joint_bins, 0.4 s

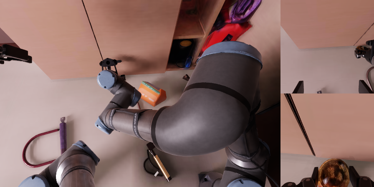R joints -29 -127 -101 -18 64 45, 563 164 31, 56 10 -82, 18 -98 0, 53. L joints -44 -53 -111 -86 69 41, 373 384 408, 47 -2 -88, 1 -100 3, 88. Camera 72 -8 754, 48 2 -88, 1 -100 -1

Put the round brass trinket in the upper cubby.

131 133 123 127 127 131 40 128 128 128 128 128 128 255
